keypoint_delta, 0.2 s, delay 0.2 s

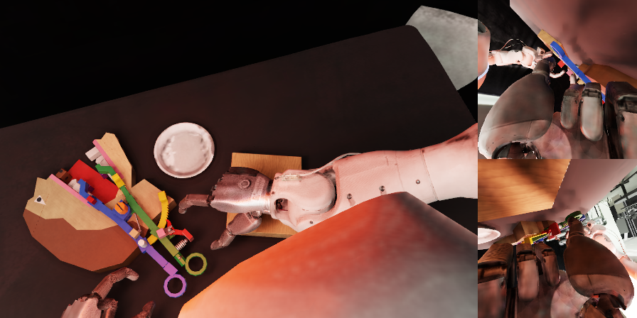R -68 734 154, -55 79 -27, 66 21 -72, 79, tips -66 -47 199, -65 -141 200, -28 -77 96, -8 -81 89, 9 -88 81. L -180 729 25, 69 56 46, -59 7 80, 48, tips -58 64 197, -56 122 198, -29 79 95, -10 81 92, 9 87 82. Camera 801, 0 93 37, 100 0 0

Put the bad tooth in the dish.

R502493502498500503503502496t500500500i500501500m500500500 L500500500497500504503500497t500501500i500499500m500500500
